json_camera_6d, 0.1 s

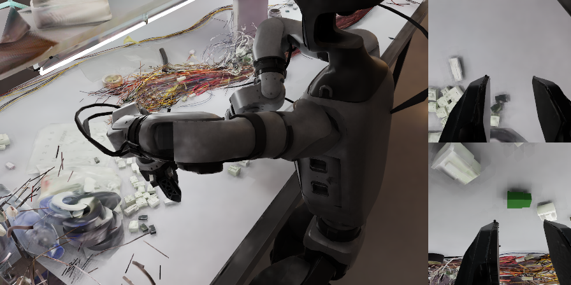R 40 -18 1009, -16 38 91, -94 21 -26, 36. L -71 90 761, 34 69 64, 21 60 -77, 33. Camera 656, 0 -78 -63
{"right": {"position": [0.040, -0.018, 1.009], "rotation": [0.292, 0.900, -0.323, -0.943, 0.213, -0.257], "gripper": 0.036}, "left": {"position": [-0.071, 0.090, 0.761], "rotation": [0.917, -0.395, -0.058, 0.211, 0.603, -0.770], "gripper": 0.033}}

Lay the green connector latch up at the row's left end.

{"right": {"position": [0.040, -0.017, 1.009], "rotation": [0.291, 0.900, -0.325, -0.943, 0.212, -0.257], "gripper": 0.036}, "left": {"position": [-0.071, 0.086, 0.762], "rotation": [0.918, -0.390, -0.066, 0.205, 0.611, -0.765], "gripper": 0.033}}
